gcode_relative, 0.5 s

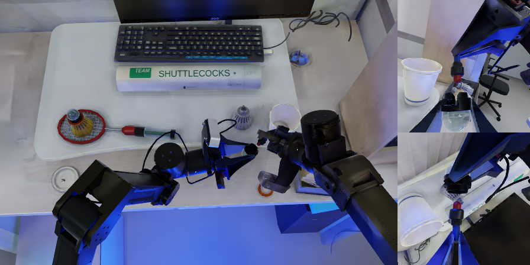R 341 -167 200, 64 34 -69, 15 82 55, 7. L 325 -121 143, 12 -98 13, -94 -7 33, 32. Camera 14 5 909, 43 -2 -90, -5 -100 -1

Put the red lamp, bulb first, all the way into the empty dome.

T1 G91 G1 X0.2 Y3.5 Z-4.4 A0.5 B-0.3 C-0.4 S0.0
T2 G91 G1 X0.0 Y0.0 Z0.0 A0.0 B0.0 C0.0 S0.0
